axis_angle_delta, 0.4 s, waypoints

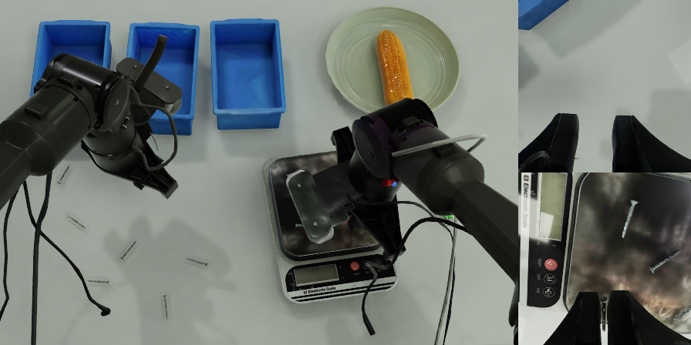R 298 -160 79, 0 0 -100, 95 32 1, 3. L 359 113 83, 9 -5 -99, -63 -77 -2, 20. Camera -1 -2 856, 42 -5 -91, -3 -100 4

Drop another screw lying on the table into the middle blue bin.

right position: -1.0 -0.4 1.0; rotation: -0.44 0.90 0.05 2.2; gripper: 0.0
left position: -8.8 1.7 -4.6; rotation: 0.42 0.79 0.46 7.6; gripper: 2.0
